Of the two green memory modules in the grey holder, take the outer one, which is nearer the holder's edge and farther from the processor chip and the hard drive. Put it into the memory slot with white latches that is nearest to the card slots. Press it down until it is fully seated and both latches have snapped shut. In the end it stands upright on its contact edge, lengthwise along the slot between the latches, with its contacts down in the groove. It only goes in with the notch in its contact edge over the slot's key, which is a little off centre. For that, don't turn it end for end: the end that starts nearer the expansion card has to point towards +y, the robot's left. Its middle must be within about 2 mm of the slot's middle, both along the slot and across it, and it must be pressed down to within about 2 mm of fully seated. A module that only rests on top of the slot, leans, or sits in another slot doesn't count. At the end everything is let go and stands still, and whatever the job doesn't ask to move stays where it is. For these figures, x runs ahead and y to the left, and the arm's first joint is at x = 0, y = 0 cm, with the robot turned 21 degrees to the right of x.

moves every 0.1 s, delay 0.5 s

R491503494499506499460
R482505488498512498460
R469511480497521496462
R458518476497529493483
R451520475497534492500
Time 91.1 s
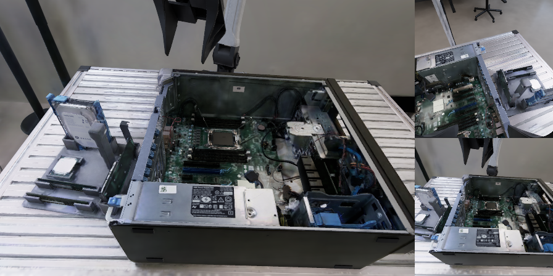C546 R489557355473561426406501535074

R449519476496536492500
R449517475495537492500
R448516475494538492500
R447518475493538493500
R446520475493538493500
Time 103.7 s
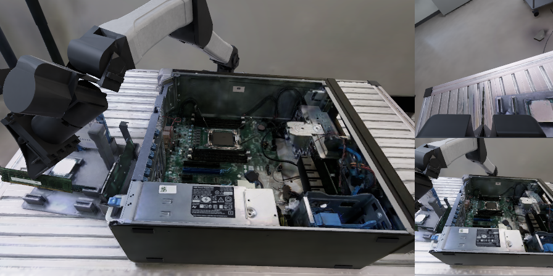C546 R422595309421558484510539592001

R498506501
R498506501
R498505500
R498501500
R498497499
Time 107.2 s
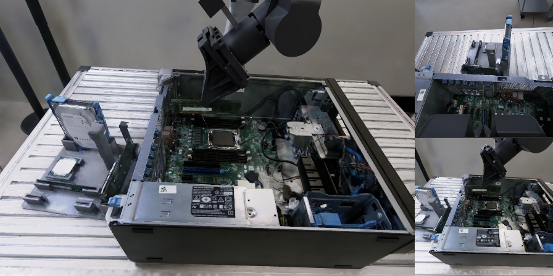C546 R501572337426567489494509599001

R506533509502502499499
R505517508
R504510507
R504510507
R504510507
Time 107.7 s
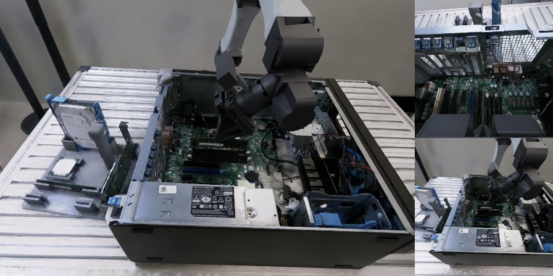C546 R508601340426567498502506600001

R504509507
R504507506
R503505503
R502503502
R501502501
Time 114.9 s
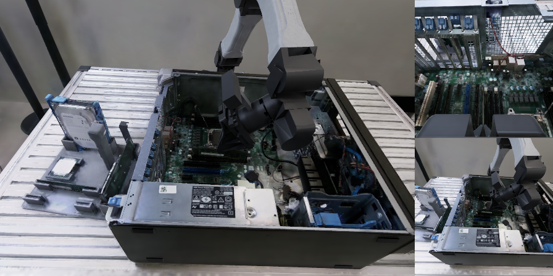C546 R509608340423564500502503600001

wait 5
R500505502502500496499
R500508504505500493499
R500508505505500493499
R500507504504500495499
R498505503503501497499
R497504503503501498499
R497504502502501498499
R497504501
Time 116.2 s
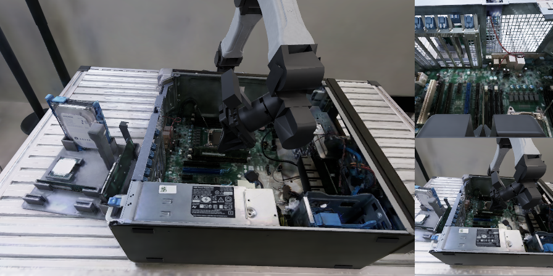C546 R510608340424566500502502600001

R497503501
R498503501
R499502501
R500502500
hold
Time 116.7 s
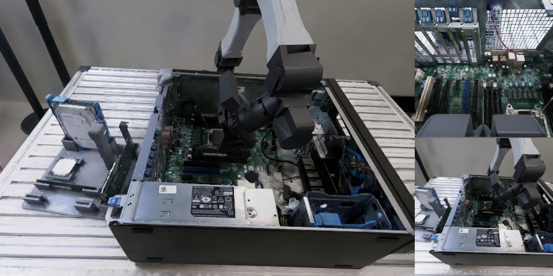C546 R510609340426568501502500600001

hold
hold
hold
hold
hold
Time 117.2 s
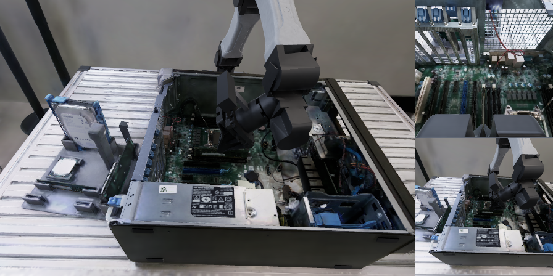C546 R510609341427568502502499600001

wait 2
R500502499
R499503499
R500505499
R500507500
R500506500
R500506502
R500505503
R500505503
R499505503
R500505503
R500505503
R499504503
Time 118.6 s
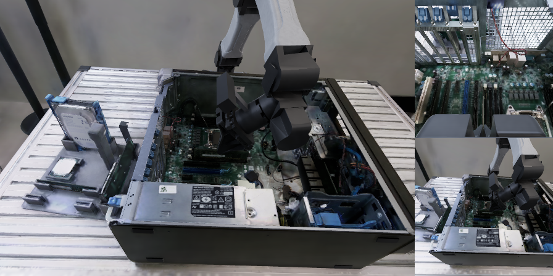C546 R510609340427569502502500600001

R500503503
R500502502
R500502502
R500501502
R500501502
R500501500
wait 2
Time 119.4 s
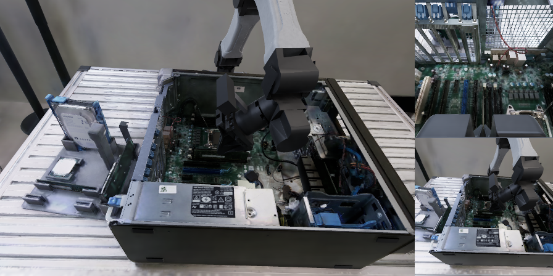C546 R510610340427569502502499600001

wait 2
R500501500
R500503501501500500499
R500505502
R500506502502500500499
R499507502503500501499
R500507502
R500507501
R500505501
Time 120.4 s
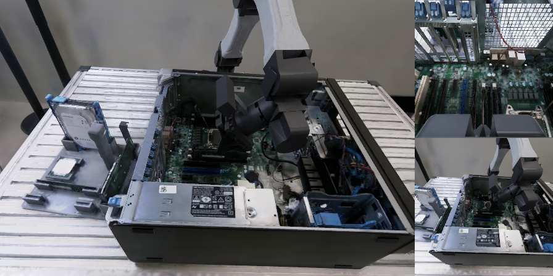C546 R510611341427568503502498600001

R500504502
R500504502
R500504502
R500504502
R500503501
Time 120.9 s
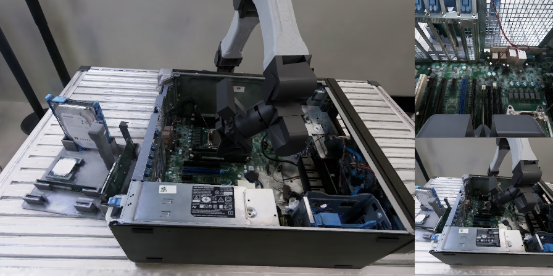C546 R510613341427568504502497600001

R500503501
R500503501
R500503501
R500503501
R500503501
R500503501
R500502501502500499517
R500500501502500499517
R500498501501500499515
R501489499
R501478497497500499500
R502471497497500499500
R511460492494501491500
R520451492492501483500
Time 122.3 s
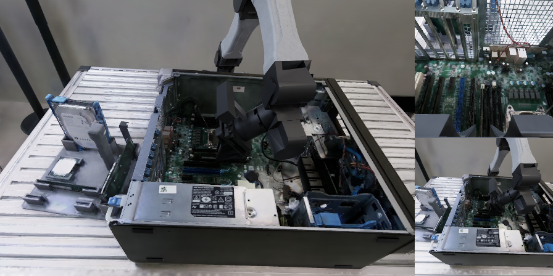C546 R510615341426567505502494600020

R527444491490501476500
R531438491488501472500
R532435490487501470500
R532437491488501469500
R524451494490500477500
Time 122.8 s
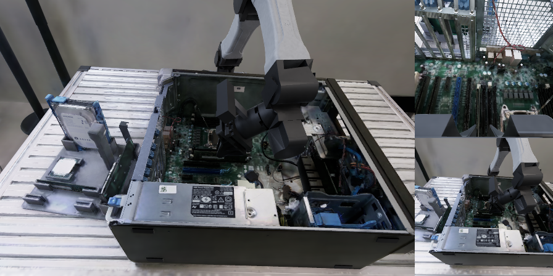C546 R510612343428569509502490599019

R517464495491500485500
R511472497492499492500
R506473497492500495500
R503473496491500497500
R502472496491500498500
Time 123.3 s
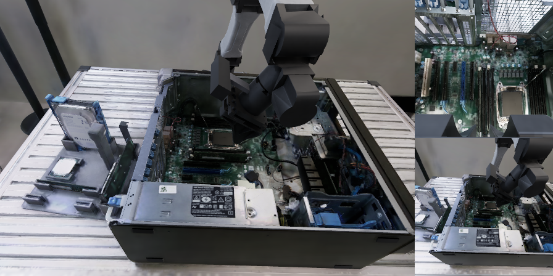C546 R520598341452588508503493600019

R501474496492500499500
R500481497494500499500
R500492499
hold
R499503500
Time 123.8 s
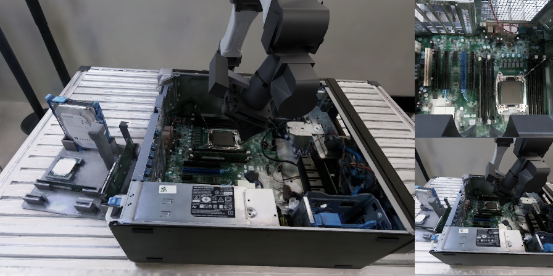C546 R523596341460592506503494600019

R499503500
R499503500
R499503500
R500503500
R500503501
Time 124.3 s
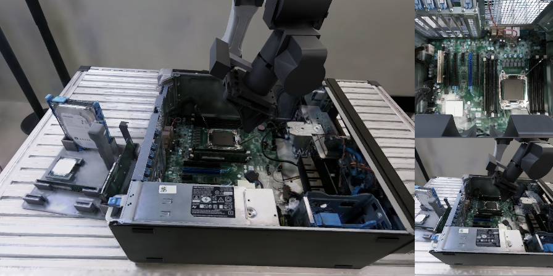C546 R523589340462592500503501600019

R500502501
R500502501
R500502501
R500502500
R500502500
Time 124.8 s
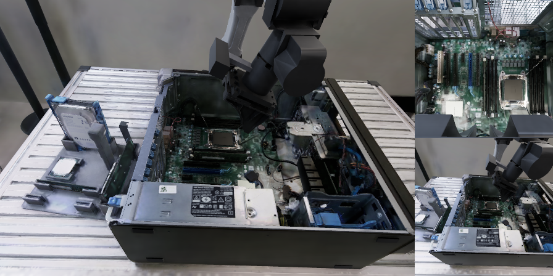C546 R523589340462592500503501600019

R500502500
R500502501
R500502500
R500502500
R500502500
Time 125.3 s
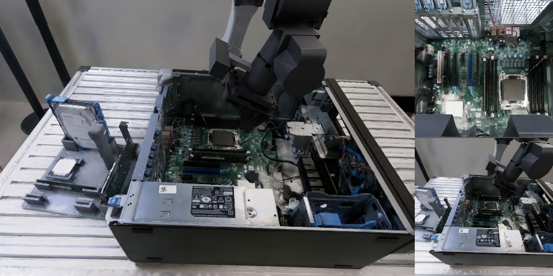C546 R523589340462592500503501600019

R500502500
hold
R500502500
done
